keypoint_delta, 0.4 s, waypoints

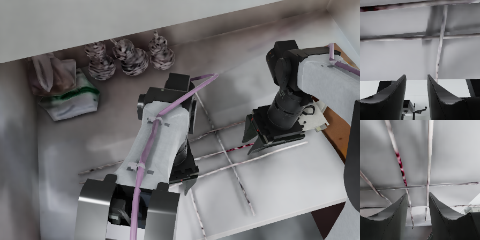R 158 696 345, -12 99 -8, 29 -5 -96, 29. L -8 692 242, 0 100 -3, 98 0 21, 29. Camera 750, 0 86 51, 100 0 0

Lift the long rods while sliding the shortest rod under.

R528477495496498514500501506 L453474479504500505495500503
